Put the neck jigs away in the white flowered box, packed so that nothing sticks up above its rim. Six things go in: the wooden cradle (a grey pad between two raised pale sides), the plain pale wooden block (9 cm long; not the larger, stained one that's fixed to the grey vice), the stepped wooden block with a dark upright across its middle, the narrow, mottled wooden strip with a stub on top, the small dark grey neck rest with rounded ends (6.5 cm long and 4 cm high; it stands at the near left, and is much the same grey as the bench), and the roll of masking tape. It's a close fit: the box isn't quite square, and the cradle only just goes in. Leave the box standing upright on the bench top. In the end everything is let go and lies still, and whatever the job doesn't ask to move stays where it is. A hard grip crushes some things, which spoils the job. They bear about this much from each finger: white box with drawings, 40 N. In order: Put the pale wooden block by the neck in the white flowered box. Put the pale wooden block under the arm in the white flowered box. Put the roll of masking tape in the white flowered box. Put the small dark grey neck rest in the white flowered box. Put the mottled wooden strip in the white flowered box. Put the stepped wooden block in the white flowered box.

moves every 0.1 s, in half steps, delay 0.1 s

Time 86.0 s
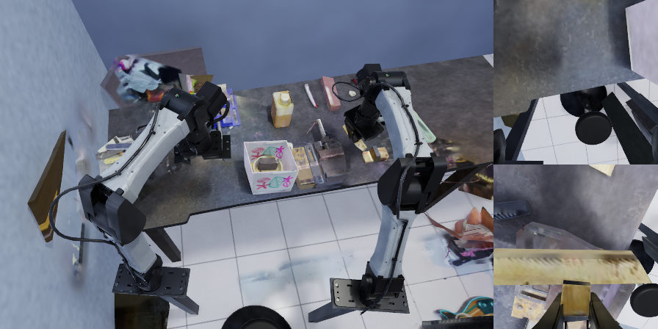C559 R578689388501599510552508415017 L471678363506599511600493504098

R405444486518448500490
R433456488514462499490
R435466486512464499490
R429474486510462499490
R435474486510466499490
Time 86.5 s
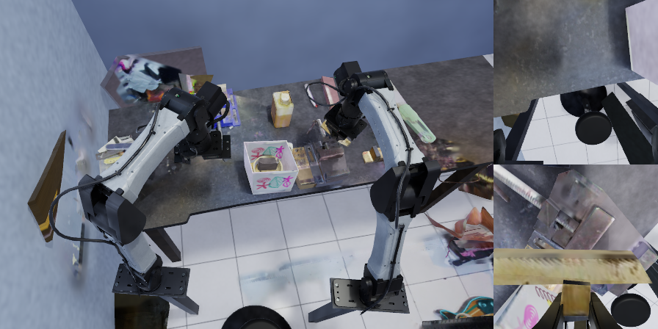C559 R565685387499599515572511431017 L471678363506599511600493504098

R429474484510464499490
R427474484510462497490
R435474484510468499490
R429474486512466497490
R427476488512464497490
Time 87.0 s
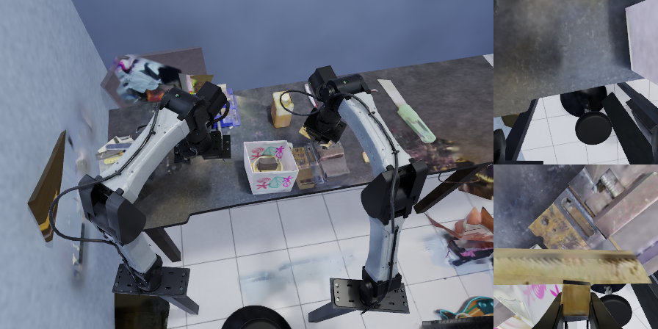C559 R550685384497599515586510450017 L471678363506599511600493504098

R439476491510468497490
R432478492510466497490
R426480495512464495490
R434488494508468495490
R432494492507466495490
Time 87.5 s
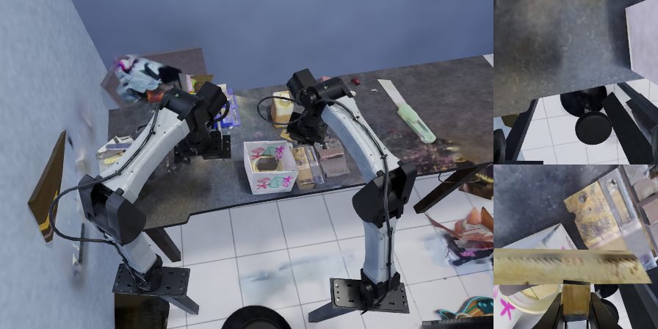C559 R536684381495598518595510471017 L471678363506599511600493504098

R438492497508468495490
R438490497508468495490
R456488496506478497490
R464488499506482497490
R468486499508484499490
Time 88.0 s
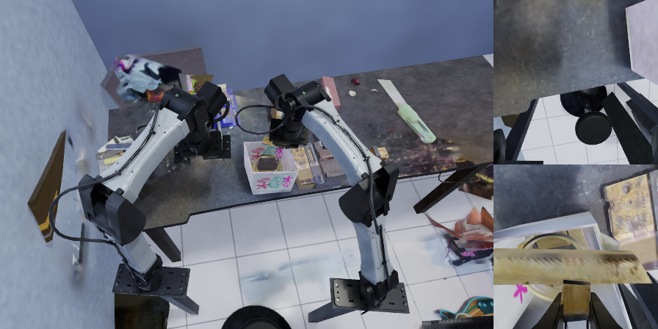C559 R525685379494598518599508489017 L471678363506599511600493504098

R464488499508482499490
R466488497508484499490
R470488501506486499490
R474488502506488499490
R474488500506488499490
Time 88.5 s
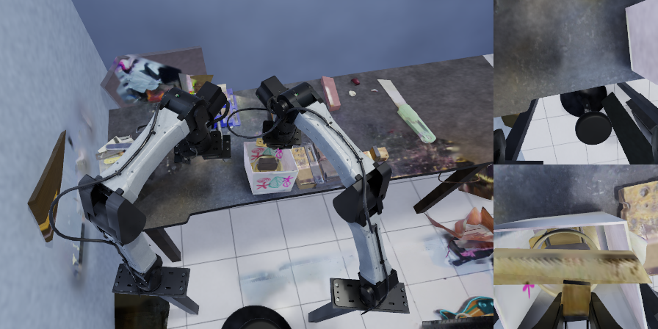C559 R520685379494598519600507498017 L471678363506599511600493504098

R474488498506488499490
R476488498506490499490
R482488500506494501490
R490490501504496500490
R492488501
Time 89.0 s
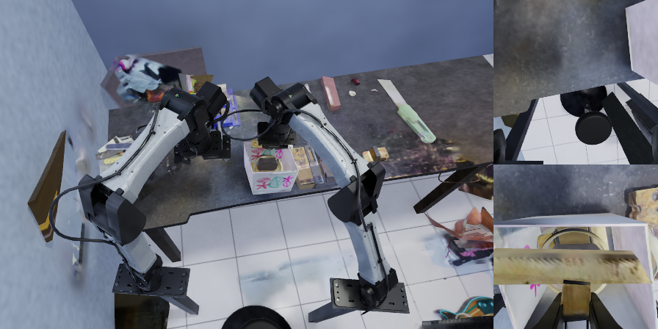C559 R517685378494598520600506503017 L471678363506599511600493504098

R492488501
R492488501
R494490499
R496496498
hold
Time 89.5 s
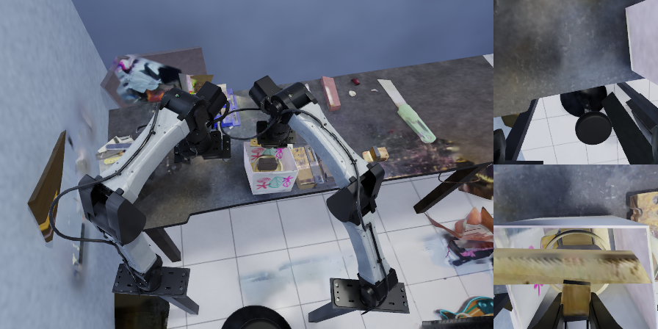C559 R516684379493598521600506504017 L471678363506599511600493504098

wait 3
R501516506496498498490
R505534510492496495490
R505556514488496495490
R505564512486498495490
R505556508486498495490
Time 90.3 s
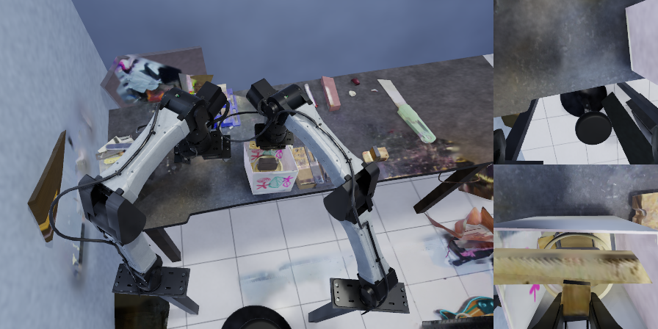C559 R516688379495598518600504507017 L471678363506599511600493504098

R507552507484500497490
R507546507486500499490
R507536509488502501490
R505524508492502501490
R505520507492504503490
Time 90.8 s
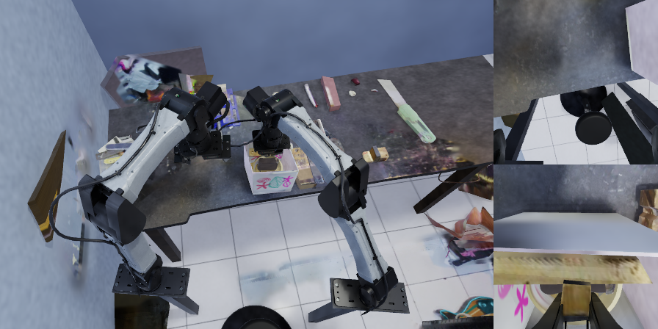C559 R515698380499599511600500509017 L471678363506599511600493504098

R505518507494504503490
R505518507494504503490
R507522507492504501490
R505524507492504501490
R505520507492504503490
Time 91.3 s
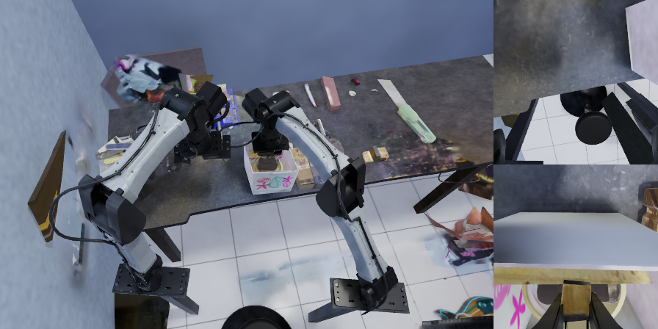C559 R515701380500600509600499509017 L471678363506599511600493504098

R507508507496504504490
R507500507497504506490
R507500507497504506490
R507500507497504506490
R508500505495504506490
R506500505
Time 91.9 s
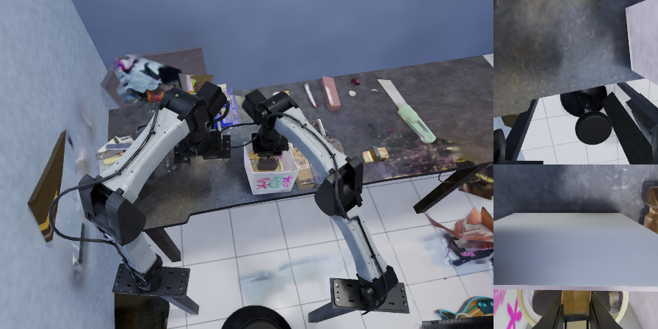C559 R516702381500600507600499508017 L471678363506599511600493504098

hold
hold
R498500500500498500514
R500502500500500498514
R500502500500500498512
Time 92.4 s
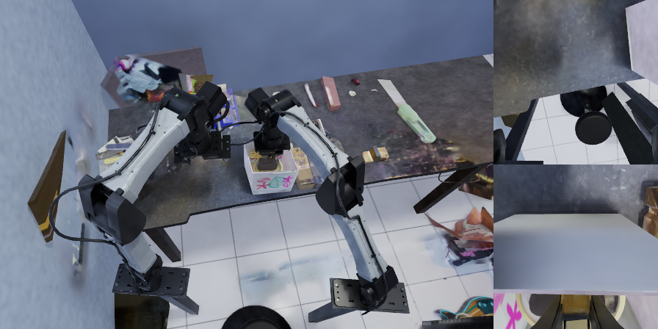C559 R516702381499600507600501507029 L471678363506599511600493504098

hold
hold
hold
hold
hold
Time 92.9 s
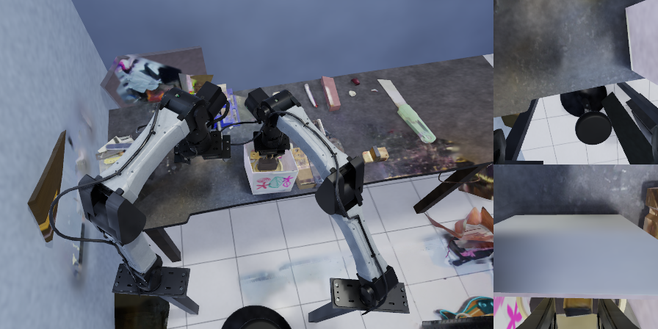C559 R516702381499600507600501507030 L471678363506599511600493504098

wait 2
R500460496510500503500
R501418492519500508500
R537398495521502508500
R568384500523500508500
R588406508520500506506
R601438517512498501506
R599464515506496497500
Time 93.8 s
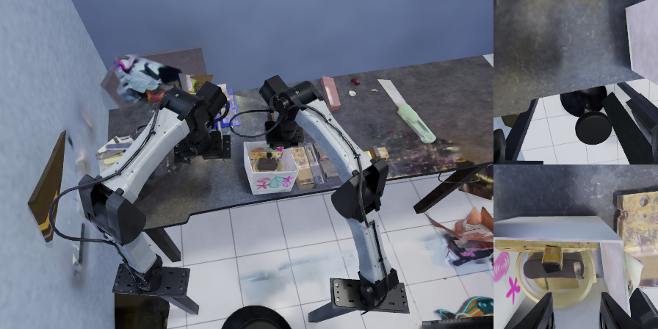C559 R525688382494599516600505506034 L471678363506599511600493504098

R564478506504494496500
R562478503504492498500
R570476506506492501500
R586474508506492501500
R566474504506494503500
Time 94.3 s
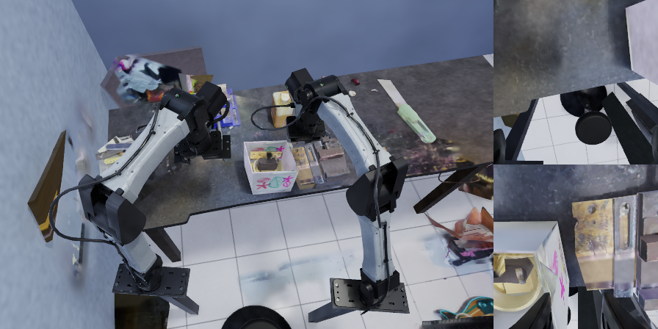C559 R543687386497599515600502506035 L471678363506599511600493504098

R560482501506492503500
R564490502504490502500
R576496501504490502500
R560490501504494502500
R556494499504492502500
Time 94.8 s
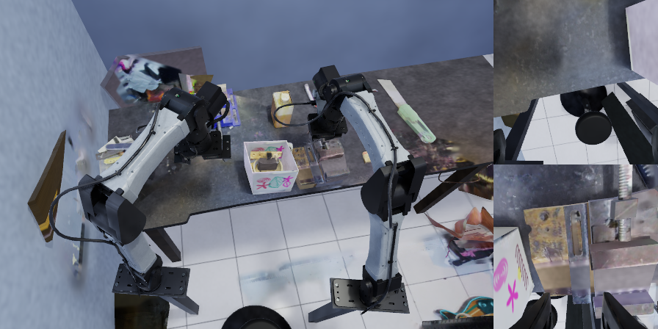C559 R556689388498599515600501507035 L471678363506599511600493504098

R558500499504492502500
R570506500504490502500
R556498499504494502500
R554498499504492502500
R558500501506492503500
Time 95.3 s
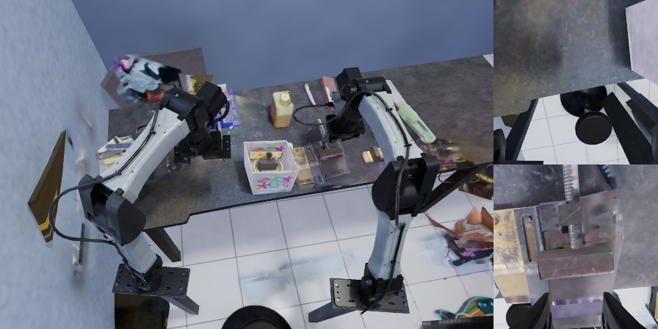C559 R569693390498599514600501508035 L471678363506599511600493504098

R570508502504490502500
R554500499504492502500
R552502501504492500500
R556510503504492502500
R568520504502492502500
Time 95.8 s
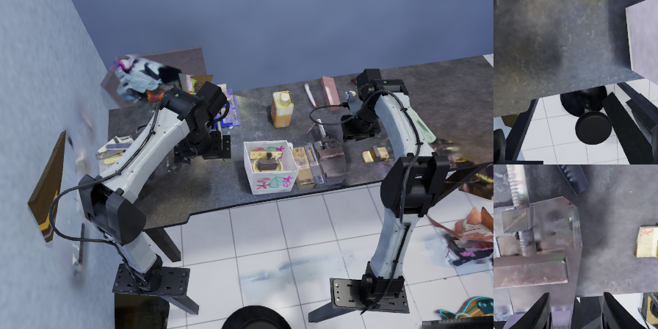C559 R583696393498599515599501511035 L471678363506599511600493504098

R554518501500494502500
R552526501498492502500
R556536505496492502500
R564538508496492502500
R554528507498494502500
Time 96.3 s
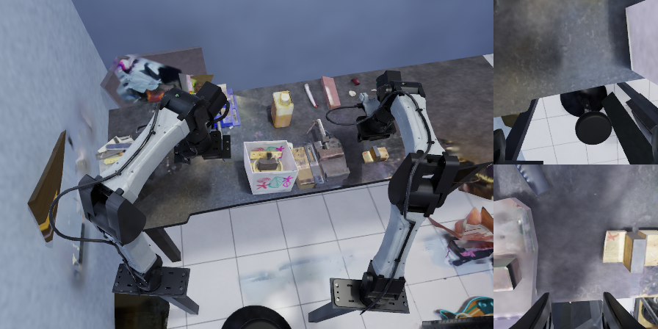C559 R595699393498599514599500511035 L471678363506599511600493504098

R543514512502492502500
R535504515506492501500
R533506515506492501500
R531508511504494502500
R527506510504496502500
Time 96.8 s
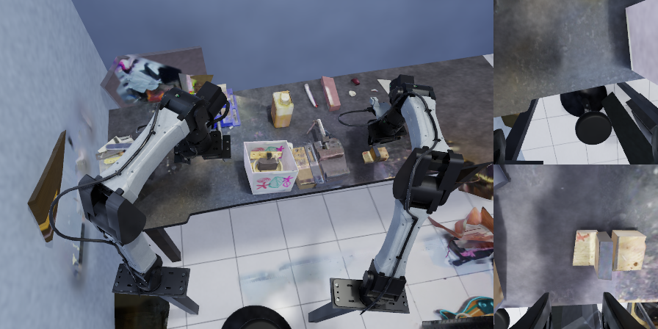C559 R605704394498599512599500513035 L471678363506599511600493504098

R521504510504496502500
R517502510504496502500
R515502509504496502500
R515502509
R515502507
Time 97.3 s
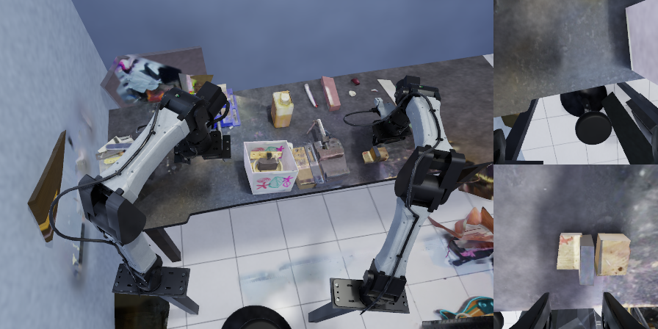C559 R609705395498599512599500514035 L471678363506599511600493504098

R511500507
R506498505
R502498504
R500496502
R500498502
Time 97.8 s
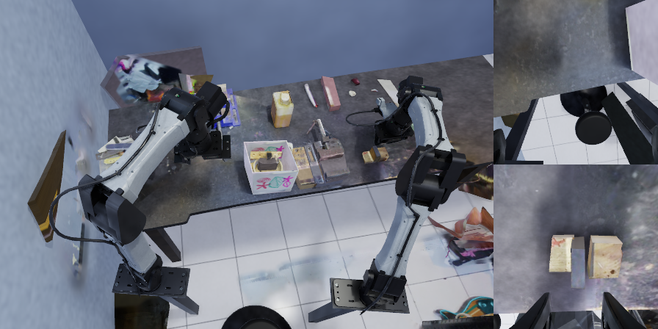C559 R611706396499599513599500515035 L471678363506599511600493504098

R500498502
hold
hold
hold
hold
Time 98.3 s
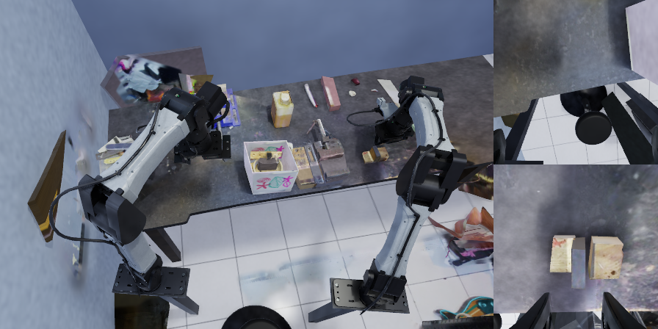C559 R611706396497599513599501515035 L471678363506599511600493504098

hold
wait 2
R500522498
R502542498
R501554488
R501546486
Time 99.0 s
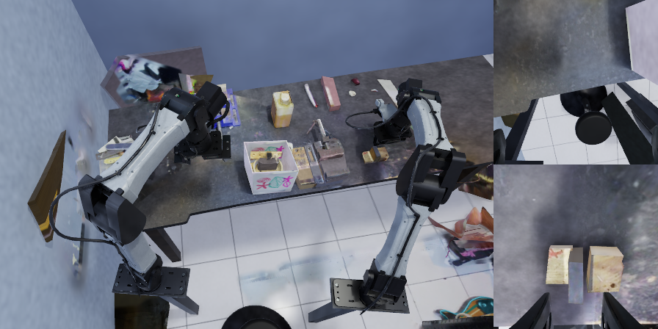C559 R611710398497599515599500515035 L471678363506599511600493504098

R499528488
R497522490
R497520492
R497522490
R497520492
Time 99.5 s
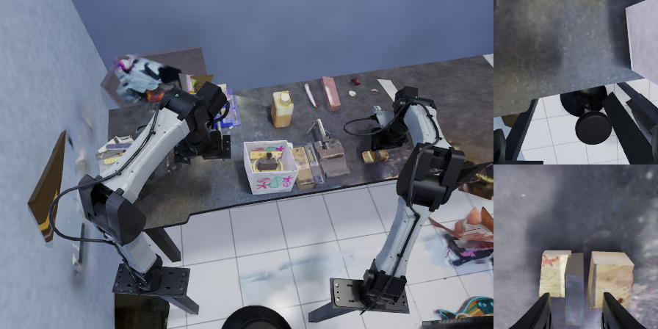C559 R612717397497599515599500515035 L471678363506599511600493504098

R497518492
R497520492
R497518490
R497514490
R497514492
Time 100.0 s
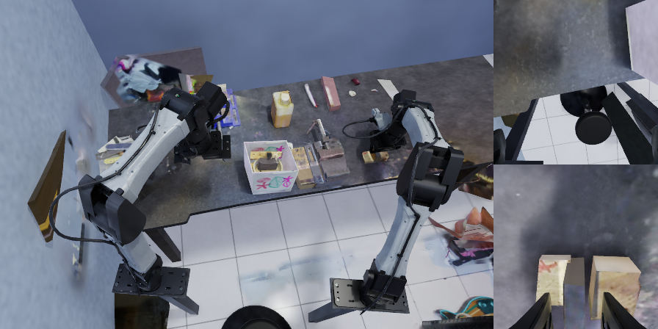C559 R612719397497599515599500515035 L471678363506599511600493504098

R497512492
R497510492
R497510490
R497510492
R497508492
R497508492
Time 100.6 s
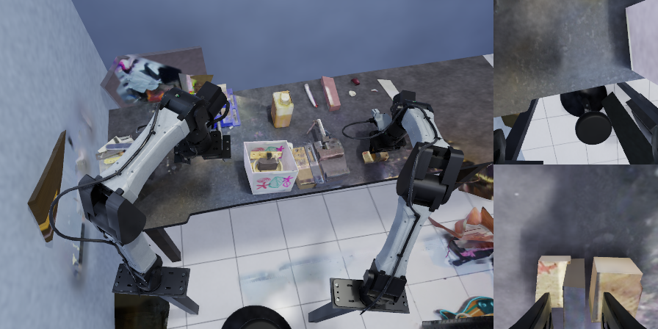C559 R611720397497599515599500515035 L471678363506599511600493504098

R497508492
R499504494
R500500498500500500464
R500498502500500500464
R500498500500500500486
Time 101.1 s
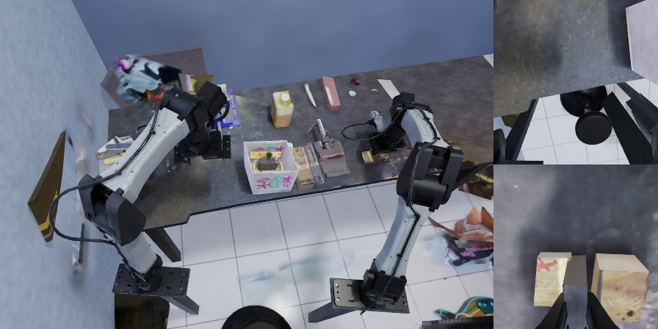C559 R611721396497599514599501515014 L471678363506599511600493504098

R500498502500500500486
R500498502500500500487
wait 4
R500460502
R500422502502500500490
R503382512510502499490
R505358516516502497490
R485350511516502497490
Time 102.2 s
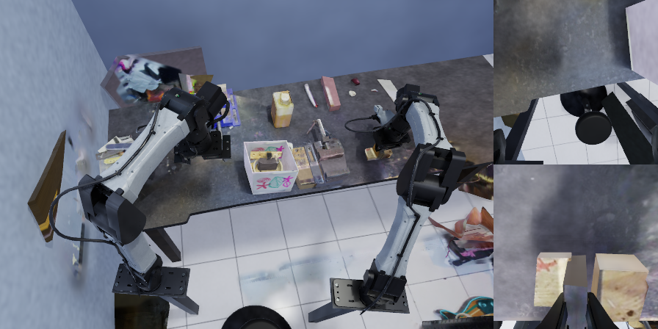C559 R611710394496599510599503515014 L471678363506599511600493504098

R467350505518504498490
R444388499516504499490
R420422495514504499490
R407440486510504501490
R427456482506504501490
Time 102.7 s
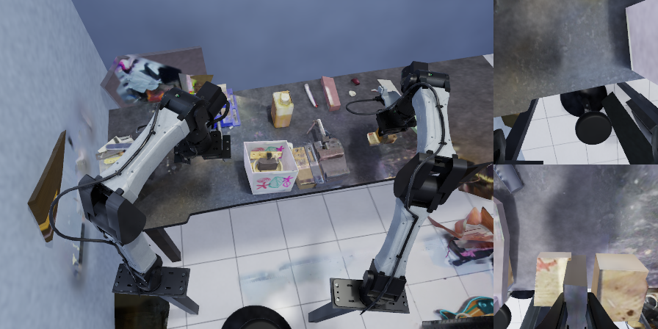C559 R603690394496599516599501515014 L471678363506599511600493504098

R434464478504506500490
R430472474502508502490
R416470471502506500490
R432470476504506500490
R434468474506508499490
